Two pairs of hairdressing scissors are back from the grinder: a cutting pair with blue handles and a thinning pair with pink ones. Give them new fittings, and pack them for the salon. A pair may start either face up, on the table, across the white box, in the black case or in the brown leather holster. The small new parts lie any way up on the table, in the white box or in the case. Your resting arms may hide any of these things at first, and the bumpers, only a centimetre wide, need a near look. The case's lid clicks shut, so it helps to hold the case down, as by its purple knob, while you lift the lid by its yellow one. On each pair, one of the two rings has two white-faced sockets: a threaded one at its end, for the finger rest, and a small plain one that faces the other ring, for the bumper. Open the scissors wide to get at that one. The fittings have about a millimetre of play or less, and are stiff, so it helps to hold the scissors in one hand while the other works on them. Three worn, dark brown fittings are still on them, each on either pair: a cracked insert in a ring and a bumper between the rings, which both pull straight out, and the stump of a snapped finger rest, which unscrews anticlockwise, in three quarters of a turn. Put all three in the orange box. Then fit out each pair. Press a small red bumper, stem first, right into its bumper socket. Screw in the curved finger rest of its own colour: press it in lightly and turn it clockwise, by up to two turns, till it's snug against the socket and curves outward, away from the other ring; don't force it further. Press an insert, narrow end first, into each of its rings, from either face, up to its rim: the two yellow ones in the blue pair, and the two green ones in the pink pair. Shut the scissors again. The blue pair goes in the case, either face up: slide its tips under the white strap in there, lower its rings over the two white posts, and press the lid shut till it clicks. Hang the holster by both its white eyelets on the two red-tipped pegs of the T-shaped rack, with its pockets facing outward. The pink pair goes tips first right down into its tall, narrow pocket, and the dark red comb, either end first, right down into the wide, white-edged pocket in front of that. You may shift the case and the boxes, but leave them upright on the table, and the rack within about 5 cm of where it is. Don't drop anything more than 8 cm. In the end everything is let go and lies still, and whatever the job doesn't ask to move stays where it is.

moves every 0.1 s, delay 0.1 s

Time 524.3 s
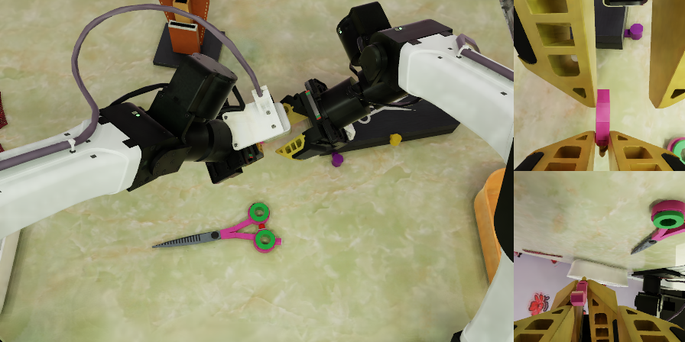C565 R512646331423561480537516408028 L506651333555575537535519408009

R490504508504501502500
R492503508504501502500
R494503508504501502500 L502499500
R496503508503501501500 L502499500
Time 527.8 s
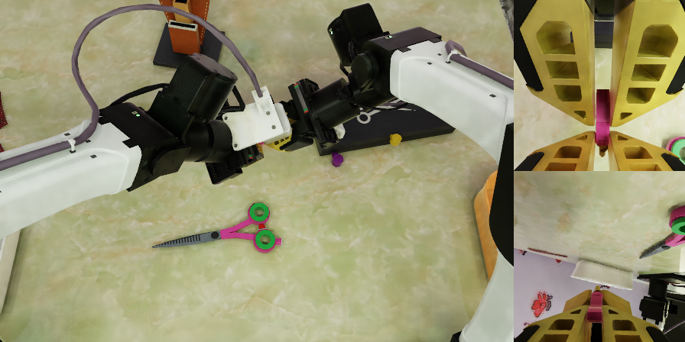C565 R509648333422560483535520409007 L506651332555575536535519408009

R501500500500500500493
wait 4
L500501500500500500516
L500501500500500500516
L500501500500500500513
hold
hold
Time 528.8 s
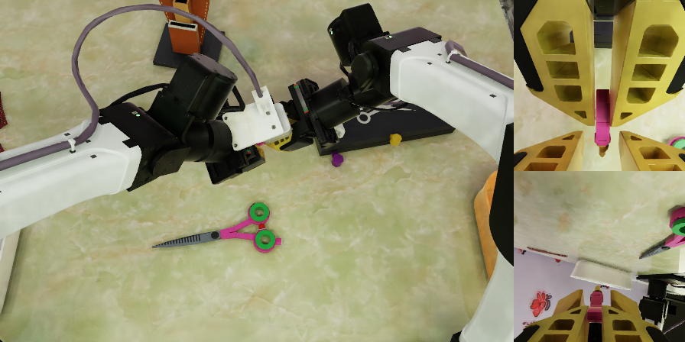C565 R509648333422560483536521409007 L506651332555575536535519408023

hold
L491490495
L482479489
L484479488
L486482489
L491491492
L492500492497501502500
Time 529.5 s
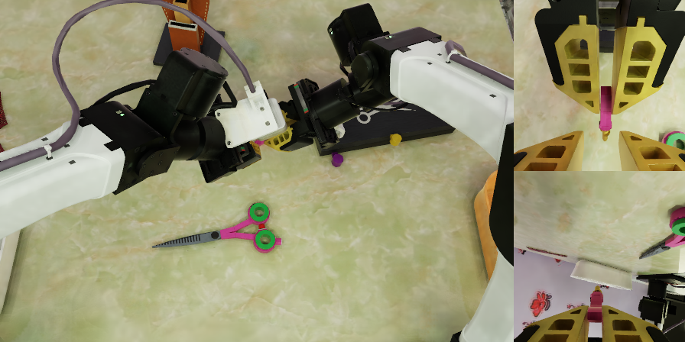C565 R509648333422560483536521409007 L505646331556573538535520409023

L492500493497501502500
L492499493498501502500
L494498494
L497496495
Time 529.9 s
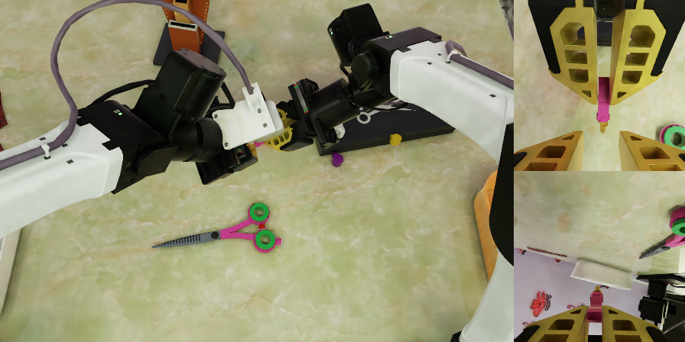C565 R509648333422560483536521409007 L503647330555575537535519408023

L499497497
hold
hold
hold
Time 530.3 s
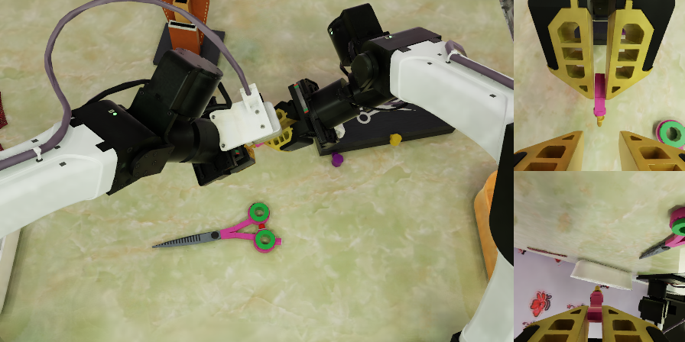C565 R509648333422560483536521409007 L503646329555575536534519408023

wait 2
R512500508507501495493 L498506493497501504500
R525501516513502490493 L496511486495502508500
R523500515513502491493 L492522471489504516506
R516497510511500493493 L490529460485505522506
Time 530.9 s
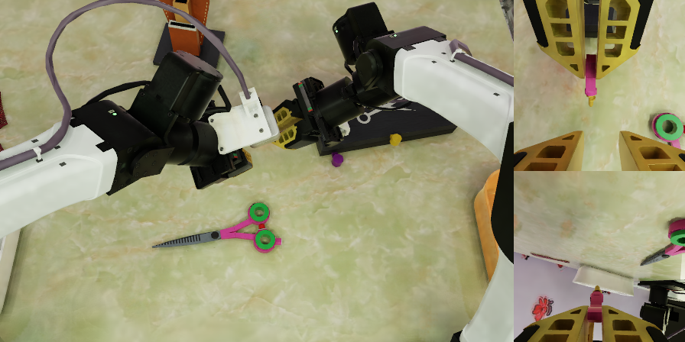C565 R514650336425565488534523409007 L500649326552580531532516407026

R506492503508498496493 L488536449482507529508
R502490500507497498493 L486541446480507533505
R501489499506498499493 L483542453481506532505
R500488499506498499493 L480539459483504530500
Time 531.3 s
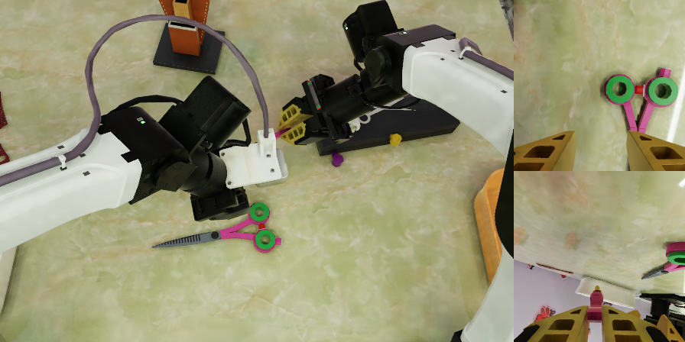C565 R516651338426567490534524409007 L500656312536592514522506403034

R500488498505498500493 L483525475490501521500
R499489498504498500493 L489513488495500514500
R499494498 L494506497498499509500
R499499498 L497505500499499507500
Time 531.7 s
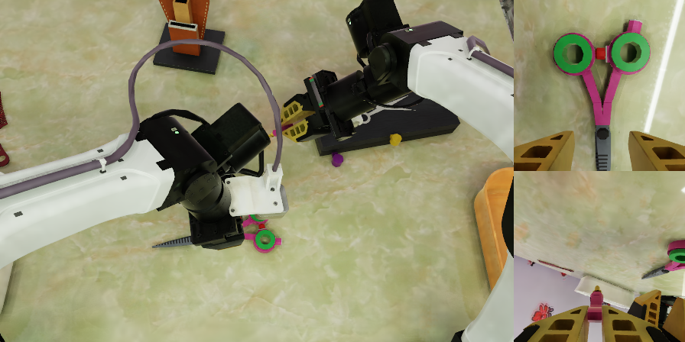C565 R516648338427568493535529411007 L496663304521598503517499402036

L498506500499499506500
L498507500499499506500
L498506499499499505500
L499503499500499503500
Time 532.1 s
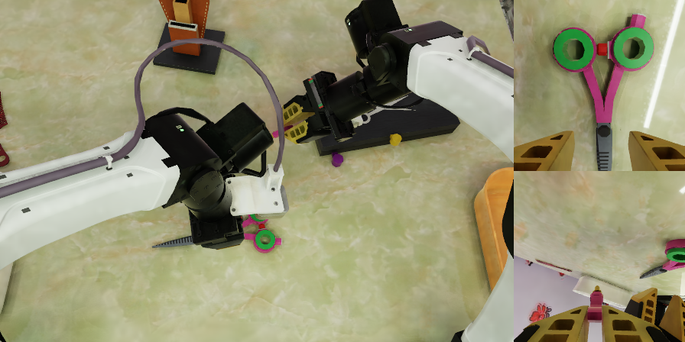C565 R516648337427568492536529411007 L496664304517598502518499402036

hold
hold
hold
hold
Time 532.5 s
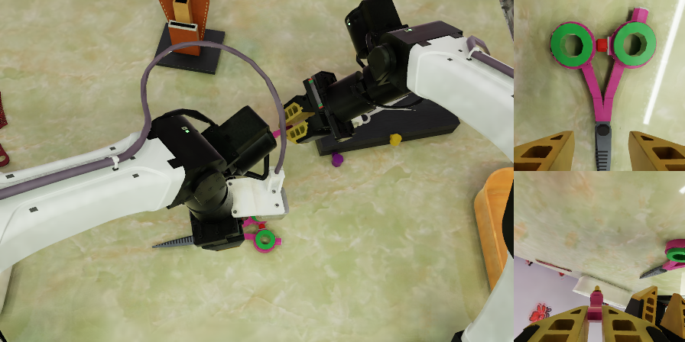C565 R516648337427568492536529411007 L495664304515599503518500402036

L502509500
L503516500
L504521500
L503519500
L502519499500499499500
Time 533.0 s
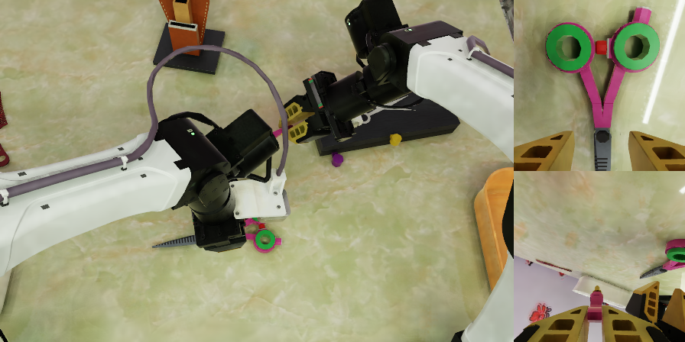C565 R516648337427568492536529411007 L496667304514599502518499402036

L502517500
L502518500
L502518499
L502515499
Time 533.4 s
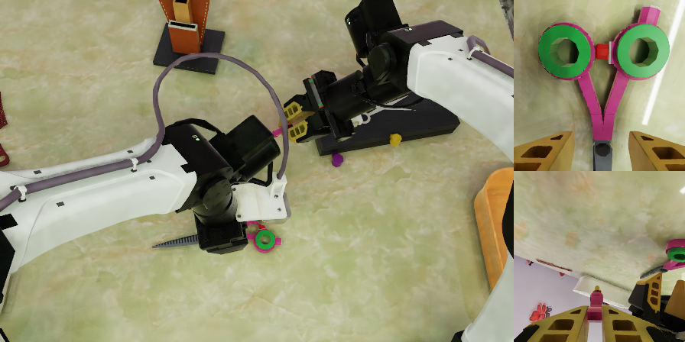C565 R516648337427568492536529411007 L496670304514599502519499402036

L502515499
L502515500
L500515499
L500512498
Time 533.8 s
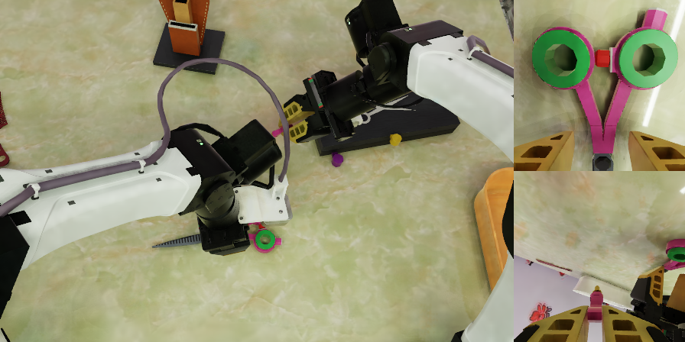C565 R516648337427568492536529411007 L497673304514599502520499402036

L499509498
L500508499
L499508499
L499508498
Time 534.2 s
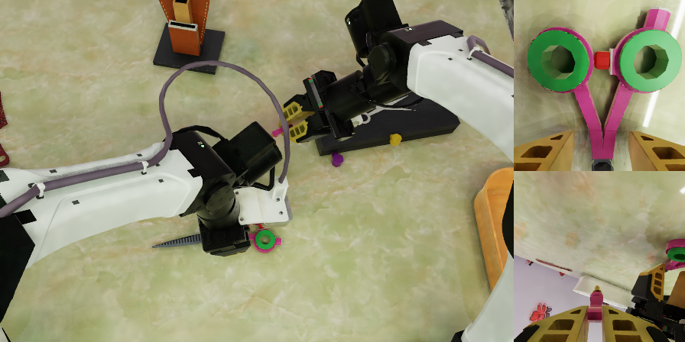C565 R516648337427568492536529411007 L497673304515599502519499402036

L499507498
L500504499
hold
hold
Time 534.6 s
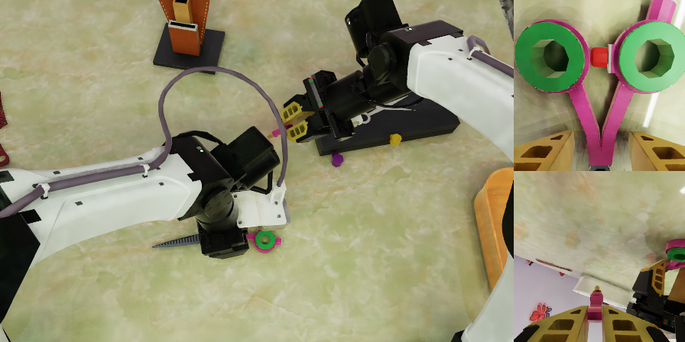C565 R516648337427568492536529411007 L497675304515599502519499402036

hold
hold
hold
L499500499500500500465
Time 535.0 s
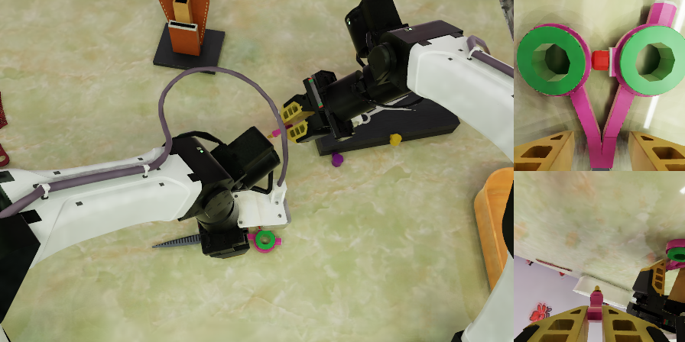C565 R516648337427568492536529411007 L497675304515599502519499402036

L499500499500500500465
L500499500500500500483
L500499500500500500483
L500499499500500500483
L500499500
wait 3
R500500499506496501493 L500479500
R499500498513491501493 L500460500
R499500495525483503493 L499442502
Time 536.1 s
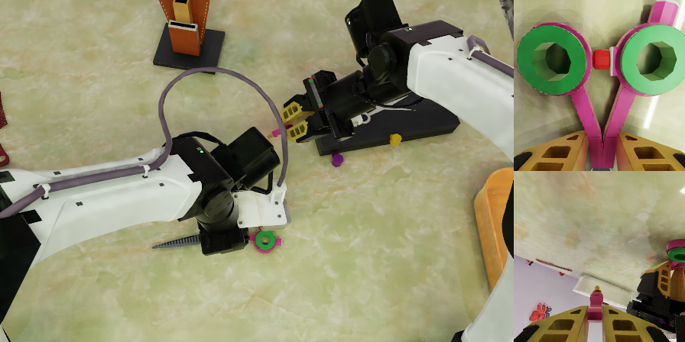C565 R516648337427568492537530412007 L497675304514599502519499402019

R499500492535476503493 L500428506503501497490
R499499491544471504493 L494430516506503492490
R498495494551468504493 L485441523508506491490
R498494496556466504493 L473458538512511486490
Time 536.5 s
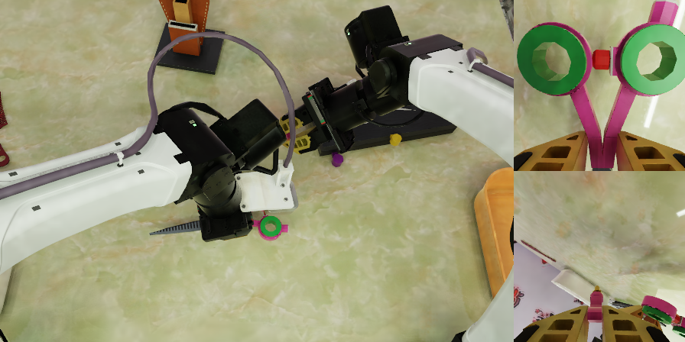C565 R516649334426567494552551432007 L497660306518598504518501402019

R498495497559465504493 L467468553517516482490
R498495498559466503493 L466481561521521477490
R498495499560467502493 L472489566525525474490
R498494500560467501493 L488498553523523477490
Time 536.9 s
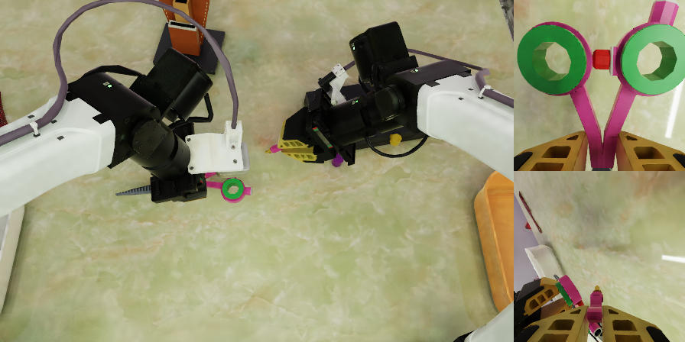C565 R515649330424565501563575481007 L483656320530595512513508401019

R498494500561467500493 L502501541521521480490
R498494500562468500493 L513497526517516485490
R498494499562469499493 L516494516512512489490
R497493500563469499493 L512490513509508492490
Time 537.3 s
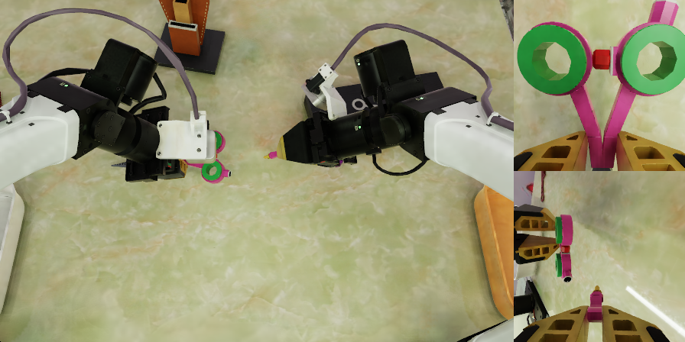C565 R515650326421561508557569544007 L479660329545588519500521402019

R497491501563470498493 L509488512507506493490
R497491502564471498493 L507489510506504494490
R497491501564472497493 L506490509505503494490
R497490501564472496493 L505491508504502495490
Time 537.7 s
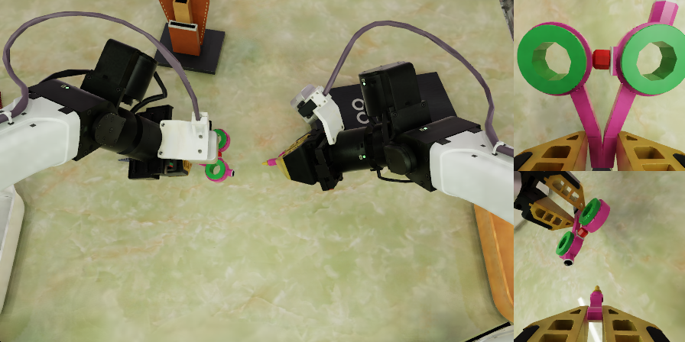C565 R515650324418556513541540582007 L480659331548586520498524403019

R497489501565473496493 L503493506503502497490
R497488501565474496493 L502495504
R498489500565475495493 L501496503
R497488500566476494493 L501497502
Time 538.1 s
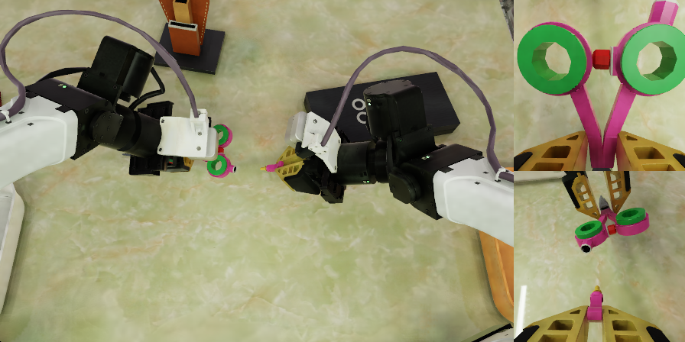C565 R514650321416550519516491598007 L481658332551584521496526404019

R497488499567476494493 L500497503
R497487499567477494493 L500497503
R498487499568478494493 L500497502
R498486499566480494493 L500498502
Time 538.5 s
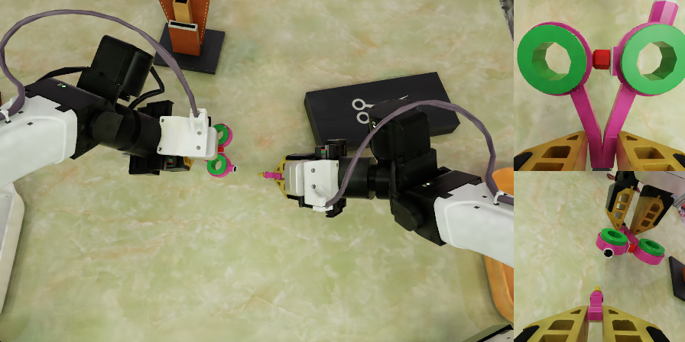C565 R514651319413544522491442581007 L481658332551583521496527404019

R498485499565482494493
R498484500557485495493
R499484501550488496493
R500485502536493498493
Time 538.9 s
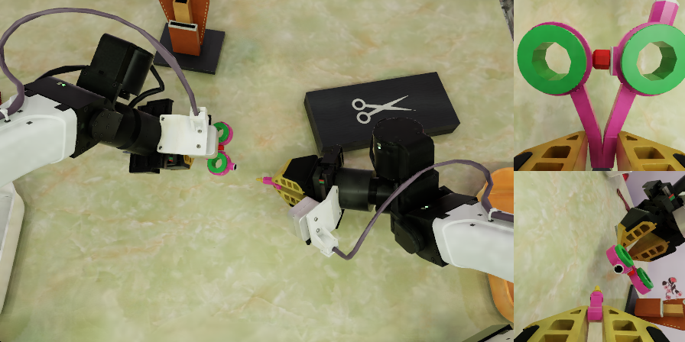C565 R513650317410537525475412539007 L481657332551583522496527404019

R500487502525497500493
R501489502516499501493
R501491502512500501493
R502493501509501501493
